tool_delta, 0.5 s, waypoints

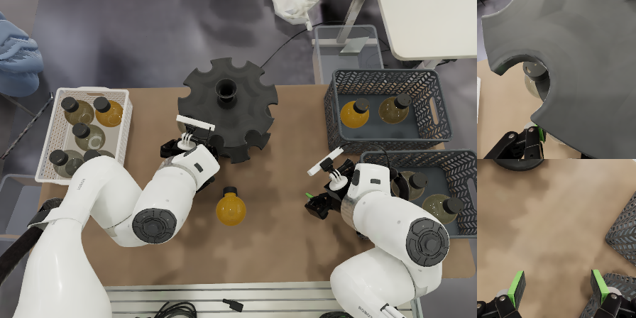R 213 754 184, -19 87 46, 78 -15 61, 85. L -113 740 296, 8 70 71, 98 6 -17, 41. Camera 862, 0 95 32, 100 0 0

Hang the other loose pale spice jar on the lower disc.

L505494505501500499490
